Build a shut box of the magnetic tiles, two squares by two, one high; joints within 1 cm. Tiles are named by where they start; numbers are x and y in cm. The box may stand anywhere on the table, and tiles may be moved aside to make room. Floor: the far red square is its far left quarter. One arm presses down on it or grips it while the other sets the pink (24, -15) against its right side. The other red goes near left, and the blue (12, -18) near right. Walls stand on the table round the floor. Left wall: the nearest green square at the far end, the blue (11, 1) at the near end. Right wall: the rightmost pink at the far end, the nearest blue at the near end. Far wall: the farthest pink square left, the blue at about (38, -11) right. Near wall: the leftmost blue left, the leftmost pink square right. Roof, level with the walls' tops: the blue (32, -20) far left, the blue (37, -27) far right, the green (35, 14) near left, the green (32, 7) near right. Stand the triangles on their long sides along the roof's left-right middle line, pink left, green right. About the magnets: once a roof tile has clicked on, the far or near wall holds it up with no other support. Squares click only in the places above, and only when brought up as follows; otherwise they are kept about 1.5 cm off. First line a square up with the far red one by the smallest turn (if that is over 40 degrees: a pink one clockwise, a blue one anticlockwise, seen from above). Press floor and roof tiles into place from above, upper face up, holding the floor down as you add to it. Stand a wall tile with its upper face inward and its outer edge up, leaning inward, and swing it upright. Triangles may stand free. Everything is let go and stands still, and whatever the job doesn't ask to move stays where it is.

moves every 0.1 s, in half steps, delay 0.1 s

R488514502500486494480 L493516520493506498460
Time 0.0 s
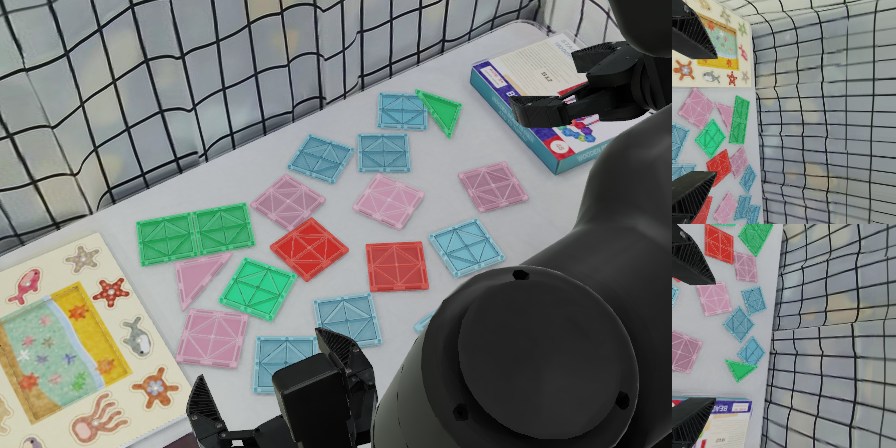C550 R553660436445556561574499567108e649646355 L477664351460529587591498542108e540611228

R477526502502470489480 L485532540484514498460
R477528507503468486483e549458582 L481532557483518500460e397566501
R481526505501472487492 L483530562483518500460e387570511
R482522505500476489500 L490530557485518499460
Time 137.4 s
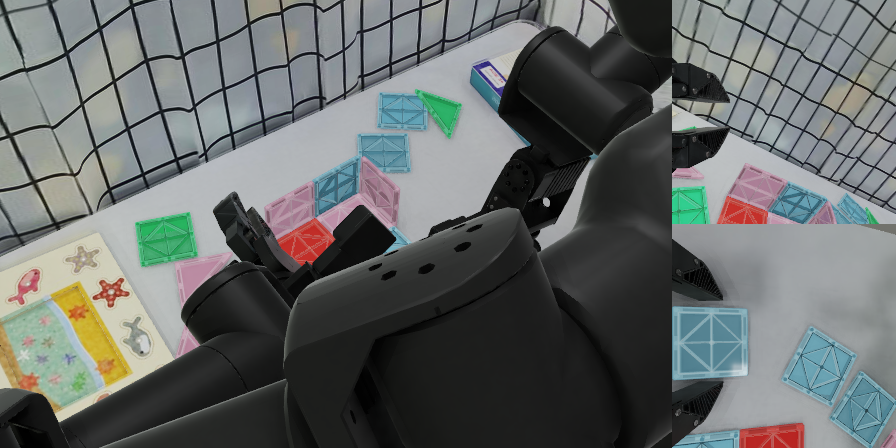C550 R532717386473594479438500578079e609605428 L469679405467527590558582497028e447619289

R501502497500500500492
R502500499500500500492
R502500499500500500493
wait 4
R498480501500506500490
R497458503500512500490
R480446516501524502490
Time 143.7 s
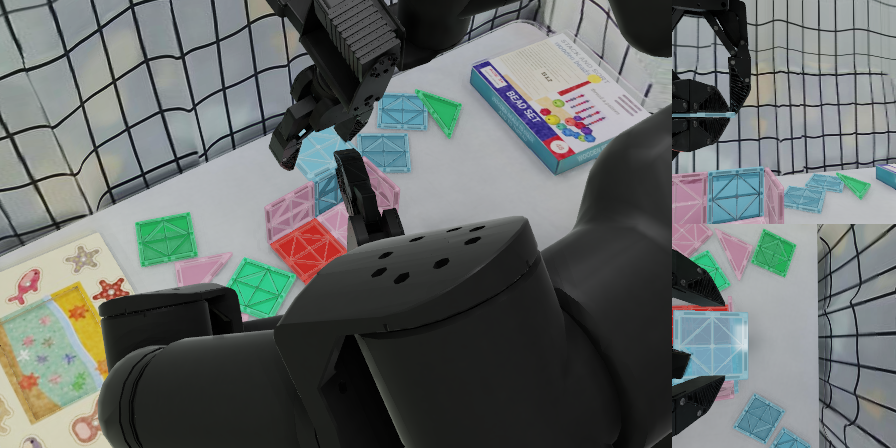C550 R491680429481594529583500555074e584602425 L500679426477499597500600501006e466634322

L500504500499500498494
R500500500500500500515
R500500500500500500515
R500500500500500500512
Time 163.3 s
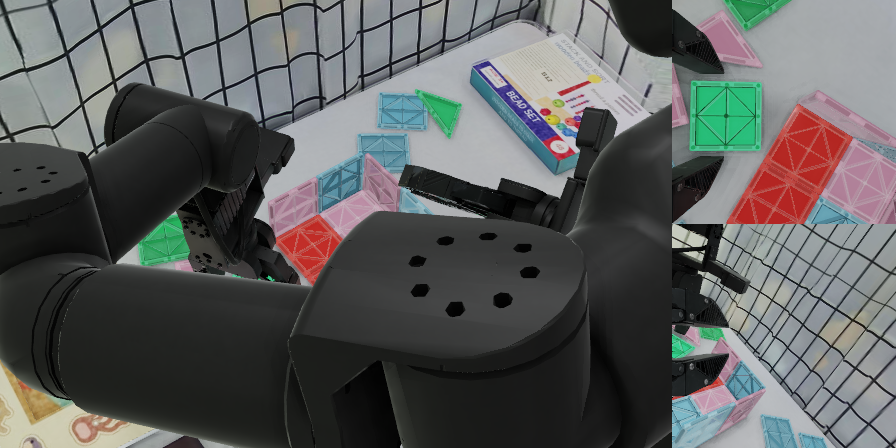C550 R518677414421523558550578538029e648643374 L471718400507598517592500462087e451608328

L501504497
L501502497499502498478
L501502497499502498478
L499500498498500501482
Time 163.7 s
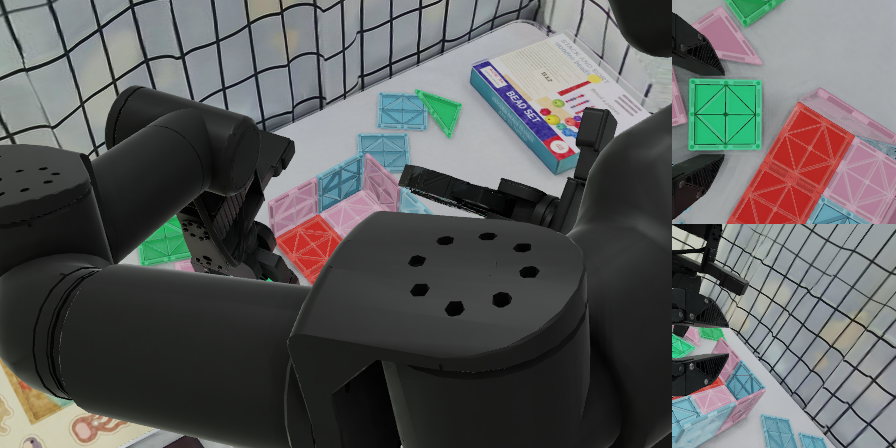C550 R518677414421523558550578538029e648643374 L471718400507598516592500461079e451609328

L499502498498500501492
L501500497500500500492
L501500497500500500492
hold
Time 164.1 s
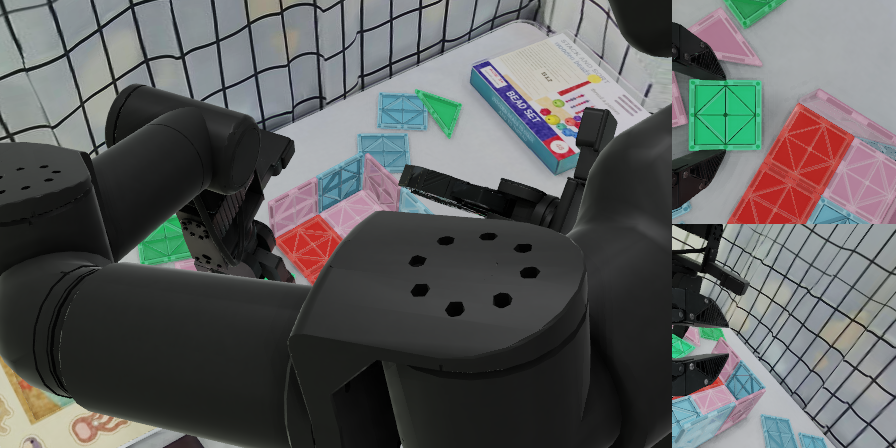C550 R518677414421523558550578538029e648643374 L471718400507598516592500461074e451609328

hold
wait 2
L494478496499496498490
L486454492500490494490
L478432500505478490490
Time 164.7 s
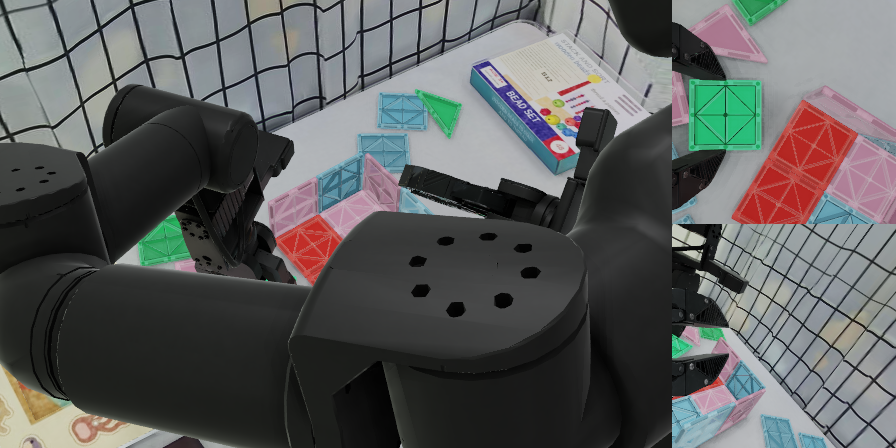C550 R518677414421523558550578538029e648643374 L471716398509599515593497463074e450608327

L482424505505470485490
L491422505504468481490
L495420510504466483490
L511428517504466483490e491506471
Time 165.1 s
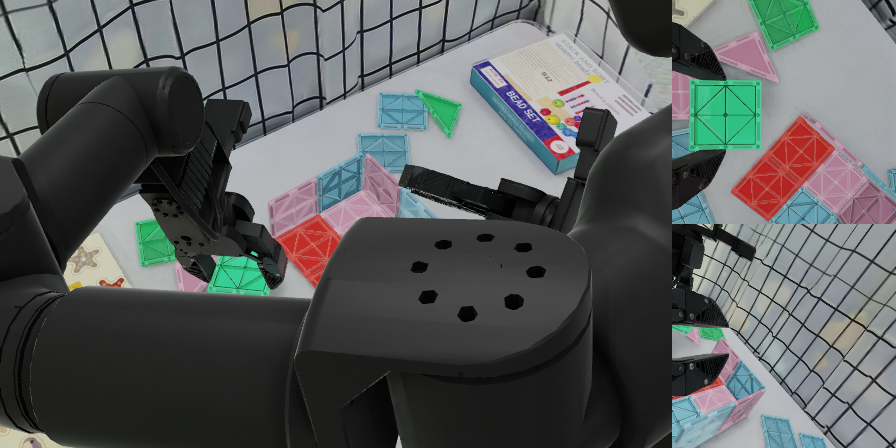C550 R518677414421523558550578538029e648643374 L469702397516597518598487483074e446604320

L529436521504468481490e495514476
L549452522504468481490
L551462526504466483490
L561472524504468481490
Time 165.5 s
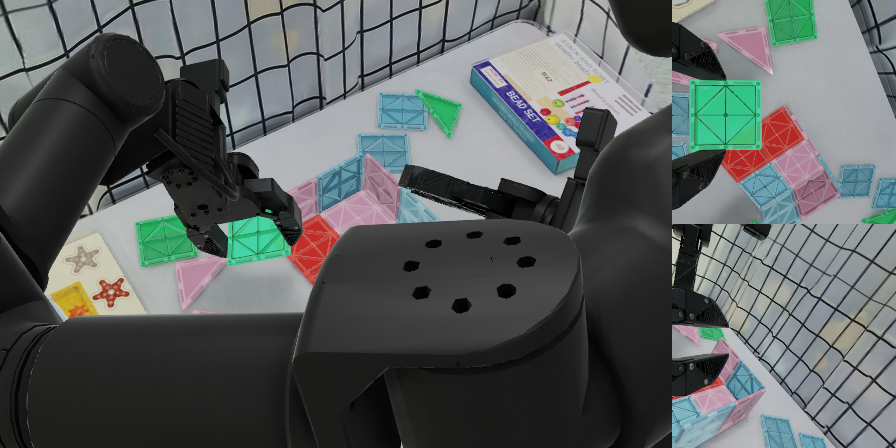C550 R518677414421523558550578538029e648643374 L477691401523594525597475506074e445606316

L561476524504468481490
R492500486498502505500 L565480524504468481490
R487500473495504508500 L562482521502468482490
R489506472494504507500 L539488513502480489490
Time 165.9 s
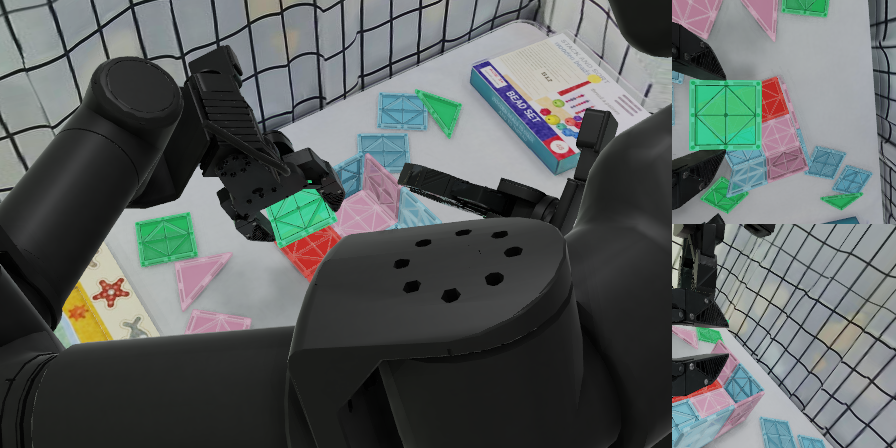C550 R518676413422521558549579537029e647644372 L489686406528590533588462528074e446610313

R489506472494504507500 L532490511503484490490
R487504471495504508500 L531488514501482491490
R486506469495504508500 L535488512500484489490
R490506474496504506500 L528488513501488491490e510524494
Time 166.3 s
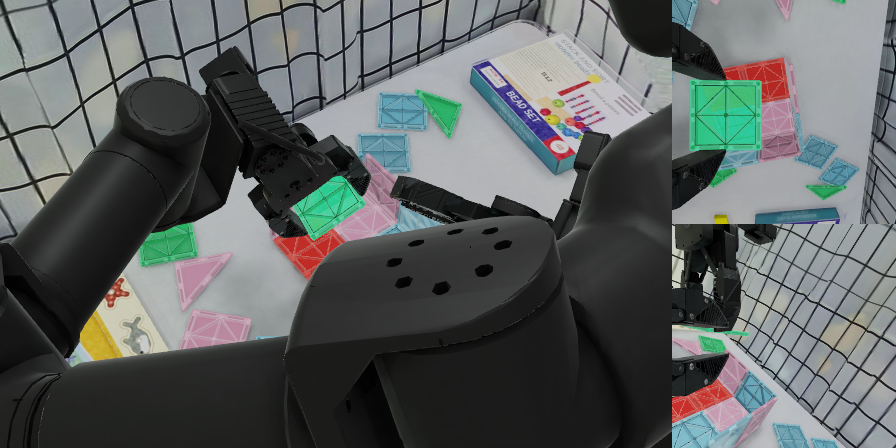C550 R515676408422519560545583533029e644647367 L497684409530588537581456539074e447613311

R492504479495502504500 L521492511502490495490e510524492
R494504483 L521492509502490495490
R495504487497502503500 L516494507502492495490
R495504487e491506478 L514492508502492495490
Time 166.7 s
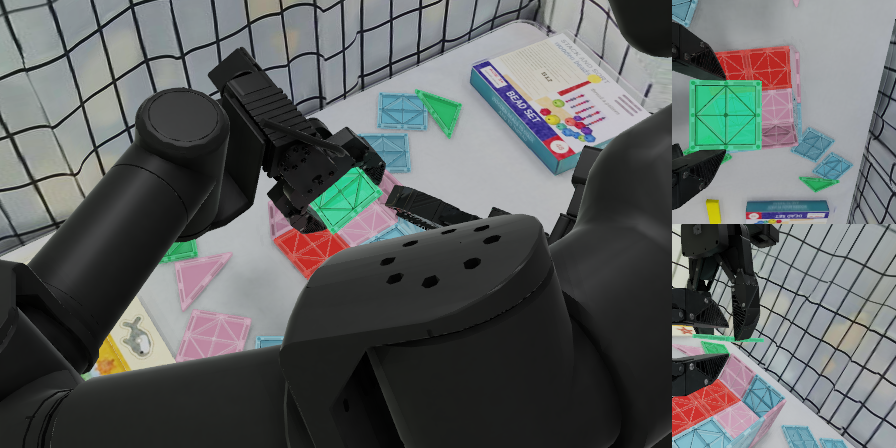C550 R514677405423518561543585530029e642649363 L501683410531586540576452544074e448617310

R494504485497502503500 L513492506500492496490
R496504489 L513492506501494497490
R497504493 L511494506501496497490
R498504494 L506496504
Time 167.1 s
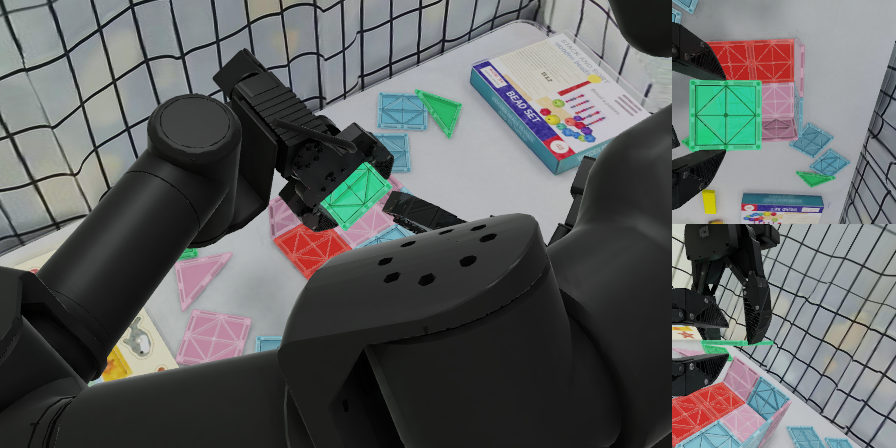C550 R513677402423517562542586528029e641650359 L503682411532586541573450547074e449618309

R499504496 L500496504
R499502496 L499496503
R499502496 L499496503
R499502496 L497498503
L497498503
L497498503
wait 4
R483504513
R468510527
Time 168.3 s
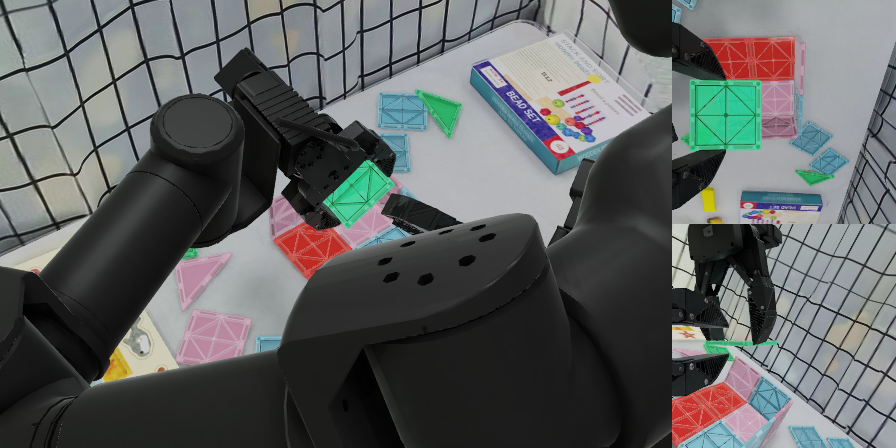C550 R513677402423517562542586528029e641650359 L504682411532585541572450548074e449619309

R458506540
R456504543501502502500
R472498528501502502470
R488494513501502502470
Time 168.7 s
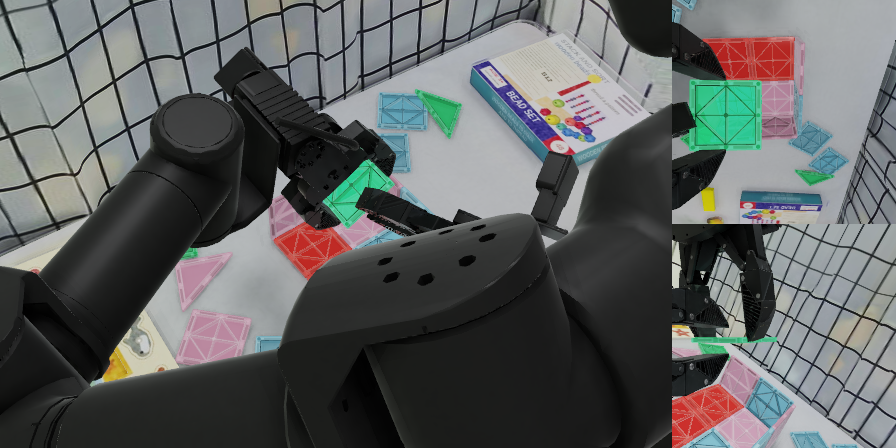C550 R505680407424518562542587527025e634653361 L504682411532585542572450548074e449619310

R498496505500500500479
R502504506500500500495
R502504506500500500495
R502504506499500498495
